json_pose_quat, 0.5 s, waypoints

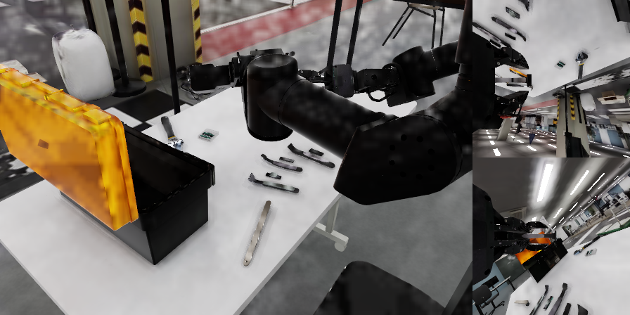R 353 -23 206, 63 77 3, -43 38 -82, 15. L 436 20 183, 55 -60 -58, 43 -39 82, 59. Camera -36 663 544, 51 -65 -57, -79 -62 0
{"right": {"position": [0.353, -0.023, 0.206], "rotation": [0.719, -0.554, 0.419, -0.026], "gripper": 0.015}, "left": {"position": [0.436, 0.020, 0.183], "rotation": [0.432, 0.819, 0.343, 0.157], "gripper": 0.059}}

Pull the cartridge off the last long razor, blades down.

{"right": {"gripper": 0.000}, "left": {"position": [0.437, 0.008, 0.180], "rotation": [0.384, 0.786, 0.403, 0.270], "gripper": 0.060}}
